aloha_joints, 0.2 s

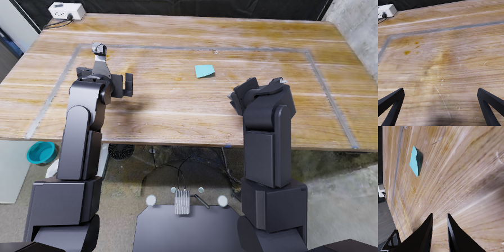R joints -12 -8 8 -112 -24 -61 73, 548 -112 86, 63 33 -70, -54 -47 -70, 19. L joints 10 -10 0 101 2 -1 -53, 617 266 95, 85 8 -51, 0 -99 -15, 99. Torso joints 32. Base. Camera 217 27 492, 49 -1 -87, 1 -100 2
[0.183, -0.183, 0.000, 1.771, 0.041, -0.018, -0.927, 0.99, -0.208, -0.139, 0.139, -1.949, -0.414, -1.062, 1.273, 0.19, 0.032, 0.000, 0.000, 0.000]

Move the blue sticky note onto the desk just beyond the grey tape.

[0.183, -0.183, 0.000, 1.771, 0.041, -0.018, -0.927, 0.99, -0.208, -0.139, 0.139, -1.949, -0.414, -1.062, 1.273, 0.20, 0.032, 0.010, 0.000, 0.000]
